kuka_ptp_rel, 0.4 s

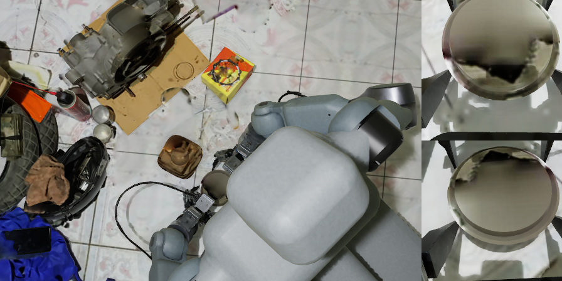R joints -68 56 -19 83 -17 2 -42, 156 -19 22, -9 64 -76, 99 13 0, 95. L joints 82 -56 7 -88 17 2 34, 147 44 21, 9 -64 -76, -99 -14 1, 98. Camera 78 116 1739, 12 -11 -99, -69 -72 0

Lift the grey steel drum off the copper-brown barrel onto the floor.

R: PTP_REL {A1 0.18, A2 0.55, A3 -0.14, A4 -1.35, A5 -0.27, A6 0.78, A7 0.33}
R: GRIP(85.0)
L: PTP_REL {A1 -0.24, A2 -0.45, A3 0.18, A4 1.01, A5 0.25, A6 -0.51, A7 -0.24}
L: GRIP(88.1)
